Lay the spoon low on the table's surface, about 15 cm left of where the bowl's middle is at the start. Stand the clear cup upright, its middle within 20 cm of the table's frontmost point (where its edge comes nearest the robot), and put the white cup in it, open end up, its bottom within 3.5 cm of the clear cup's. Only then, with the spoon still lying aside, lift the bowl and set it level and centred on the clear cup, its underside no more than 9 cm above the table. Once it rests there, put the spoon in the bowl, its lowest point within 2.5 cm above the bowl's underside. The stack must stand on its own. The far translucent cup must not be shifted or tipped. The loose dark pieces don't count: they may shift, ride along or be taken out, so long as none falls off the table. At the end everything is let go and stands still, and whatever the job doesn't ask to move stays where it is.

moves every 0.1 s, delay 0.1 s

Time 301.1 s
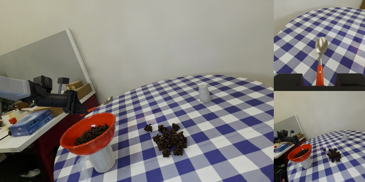C517 R423562421567551555565496424015

R506442474501495501490
R507443472501495501490
R508446469501495501490
R509453465501494501490
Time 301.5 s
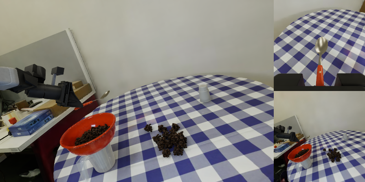C517 R424551413563553556568496427015

R509460462500494501490
R510468459500493501490
R510472458500493501490
R509475458500493501490
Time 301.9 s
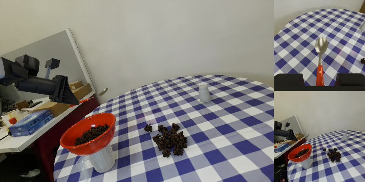C517 R427544400559557557571495430015

R509474460502492501490
R508473461502492501490
R509473460503492501490
R509473462503492501490
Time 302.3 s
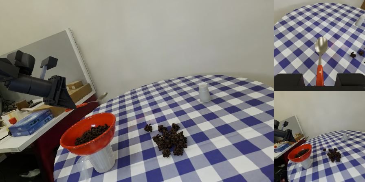C517 R430542386555562557575495434015

R508476460502492501490
R508478459501492501490
R507481457500491501490
R507483456500491501490
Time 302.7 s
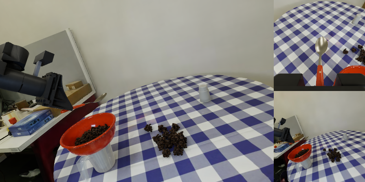C517 R434539373550564559578497438015

R506484456499491501490
R506486456499491501490
R505489456498490501490
R505493454497489501490
